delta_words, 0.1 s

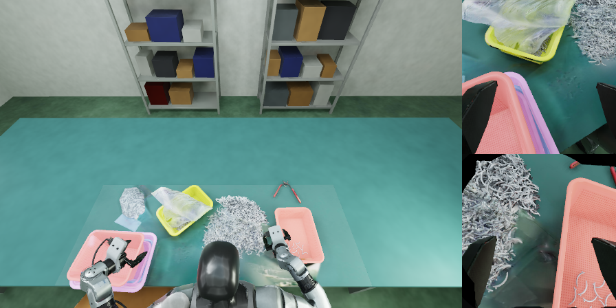R 197 951 341, -4 60 80, 96 -18 19, 82. L -366 827 241, 41 59 69, 87 -2 -50, 82. Camera 1082, 0 75 66, 100 0 0

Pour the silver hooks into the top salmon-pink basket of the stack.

R right 7 down 9 near 6 tipnear 2 cw 5 tipright 3
